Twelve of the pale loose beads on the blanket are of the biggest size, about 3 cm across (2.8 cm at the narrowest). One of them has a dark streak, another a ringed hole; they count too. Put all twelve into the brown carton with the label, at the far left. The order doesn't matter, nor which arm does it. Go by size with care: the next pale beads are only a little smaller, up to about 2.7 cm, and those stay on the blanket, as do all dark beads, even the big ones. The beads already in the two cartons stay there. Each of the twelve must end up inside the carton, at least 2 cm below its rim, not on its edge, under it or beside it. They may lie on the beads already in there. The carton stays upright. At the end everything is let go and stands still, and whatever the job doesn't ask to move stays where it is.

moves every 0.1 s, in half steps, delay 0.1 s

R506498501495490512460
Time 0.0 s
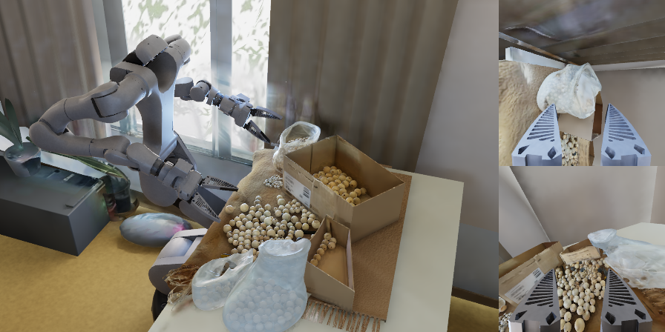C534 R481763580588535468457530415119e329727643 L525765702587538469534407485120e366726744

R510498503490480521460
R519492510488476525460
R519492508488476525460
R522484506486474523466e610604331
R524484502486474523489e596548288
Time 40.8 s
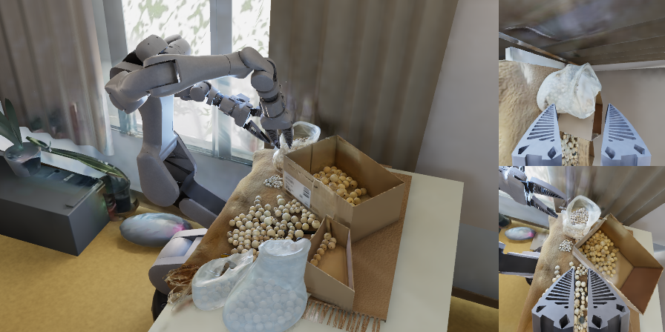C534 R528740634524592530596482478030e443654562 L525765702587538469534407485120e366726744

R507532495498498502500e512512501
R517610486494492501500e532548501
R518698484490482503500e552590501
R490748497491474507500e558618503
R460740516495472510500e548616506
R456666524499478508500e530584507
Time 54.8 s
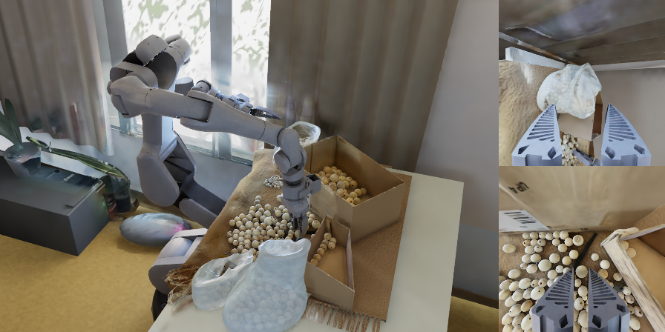C534 R541800590515598514552504415031e458681567 L525765702587538469534407485120e366726744

R504512500
R504512500
R504512500
R504512500
R502506498
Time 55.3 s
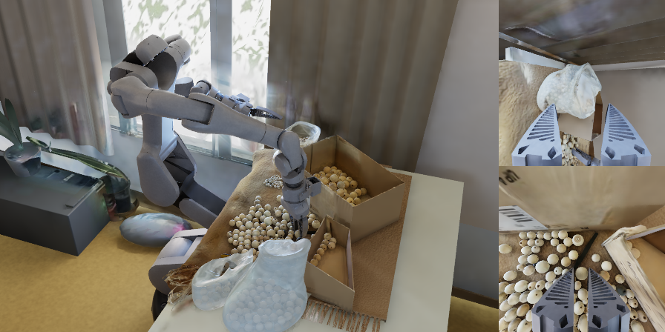C534 R542803591515598514552504415031e459683568 L525765702587538469534407485120e366726744

hold
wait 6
R500500500500500500495
R500500502500500500495
R500500502500500500494
R500500502500500500494
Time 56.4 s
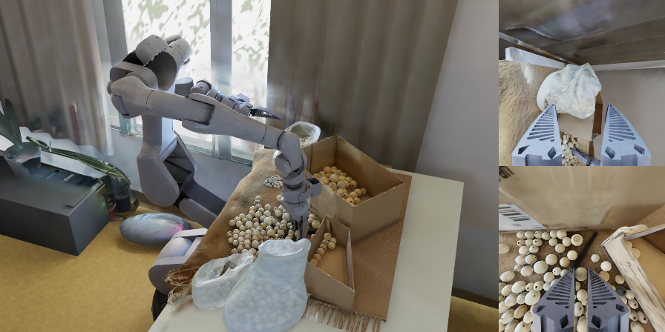C534 R542804590515598513552503415027e459683568 L525765702587538469534407485120e366726744

R500500502500500500495
R500500502500500500507
R496478498
R494454495
R498424500500500498500
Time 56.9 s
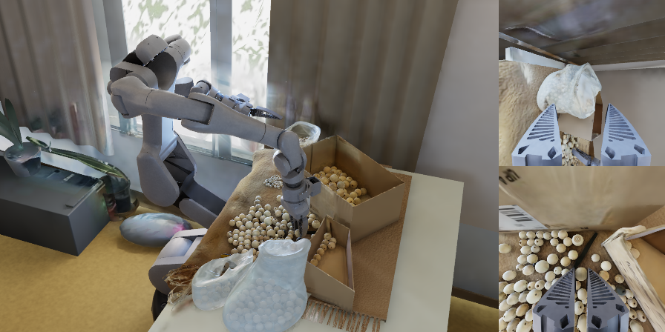C534 R541801590515598513553503415027e458682568 L525765702587538469534407485120e366726744

R501404508
R515398530502498496500
R528398545503498494500
R533404555501498494500
R535408557501498494500
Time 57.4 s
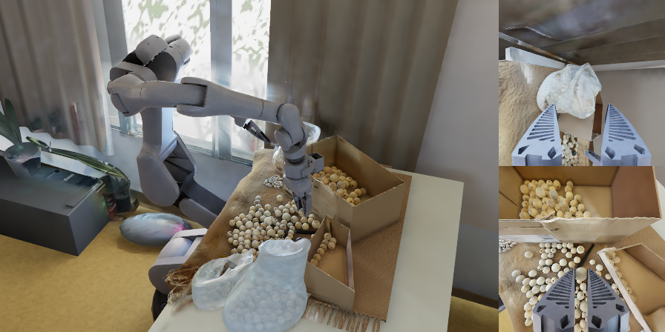C534 R545779595518597513554501416027e457670569 L525765702587538469534407485120e366726744

R539412558501496494500
R539412560
R541414562502498496500
R541416562501496494500
R537422558501496494500
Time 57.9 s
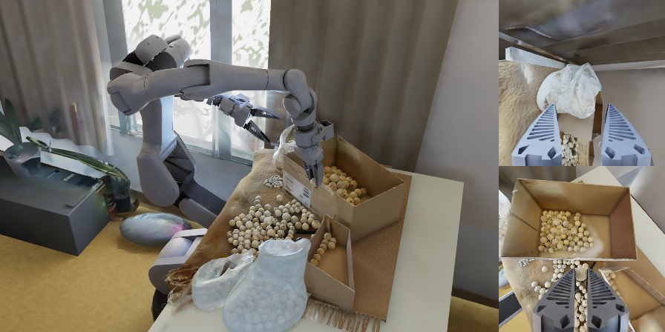C534 R555758609523596514556499417027e462662579 L525765702587538469534407485120e366726744

R535426553
R521458532
R507484515
R498496504e496490500
R498498502e494490497
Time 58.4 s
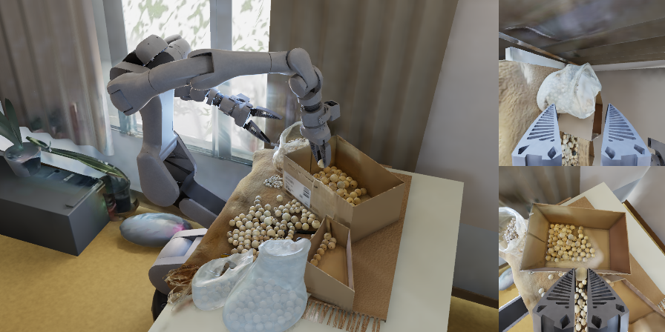C534 R561747617525596514557497418027e466659588 L525765702587538469534407485120e366726744

R499496508
R499496508
R499498506
R499498506
hold
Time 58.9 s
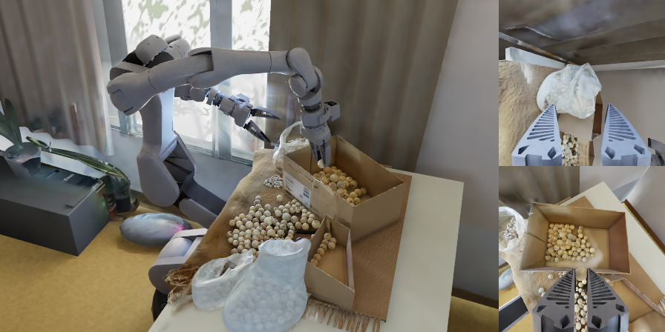C534 R561747617524596514557497418027e466658588 L525765702587538469534407485120e366726744

hold
hold
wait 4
R513518507498498496500e504514498
R544566526497494492500e525556514
R569630557499490492500e545610536
